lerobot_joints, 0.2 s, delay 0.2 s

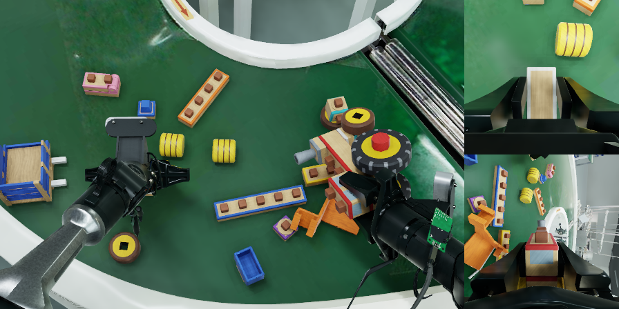R joints 14 88 -56 83 33 0, 379 -74 185, 58 69 -44, 37 26 89, 31. L joints -14 100 -62 22 33 -41, 408 254 50, 50 9 -86, 19 -98 0, 31. Camera 10 22 1019, 42 9 -90, 20 -98 0
{"right_j1.pos": 14.0, "right_j2.pos": 88.1, "right_j3.pos": -55.9, "right_j4.pos": 82.5, "right_j5.pos": 32.7, "right_j6.pos": 0.1, "right_grip.pos": 44, "left_j1.pos": -14.1, "left_j2.pos": 99.8, "left_j3.pos": -61.6, "left_j4.pos": 22.3, "left_j5.pos": 32.9, "left_j6.pos": -40.6, "left_grip.pos": 43}

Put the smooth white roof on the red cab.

{"right_j1.pos": 14.0, "right_j2.pos": 88.1, "right_j3.pos": -55.9, "right_j4.pos": 82.5, "right_j5.pos": 32.7, "right_j6.pos": 0.1, "right_grip.pos": 0, "left_j1.pos": -14.4, "left_j2.pos": 99.2, "left_j3.pos": -61.6, "left_j4.pos": 22.1, "left_j5.pos": 33.7, "left_j6.pos": -40.4, "left_grip.pos": 0}
